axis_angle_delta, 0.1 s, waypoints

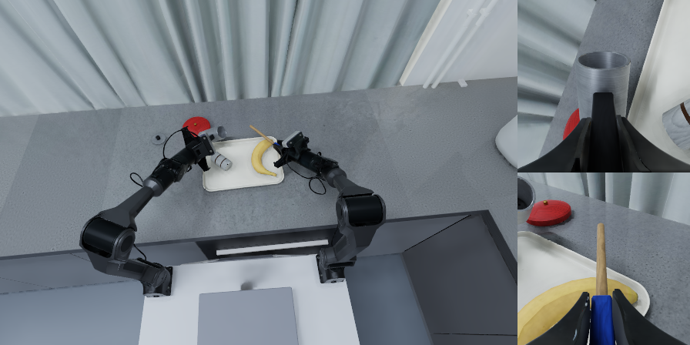R 402 -148 96, 72 61 -34, 64 -77 -2, 15. L 417 109 124, 80 -34 -50, -60 -35 -72, 18. Camera -178 -44 917, 50 -3 -87, -7 -100 -1

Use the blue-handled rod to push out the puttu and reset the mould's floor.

right position: 9.1 -5.2 -3.8; rotation: -0.44 0.34 -0.83 9.8; gripper: 0.0
left position: 4.4 1.4 1.4; rotation: -0.93 -0.03 0.38 37.4; gripper: 0.0
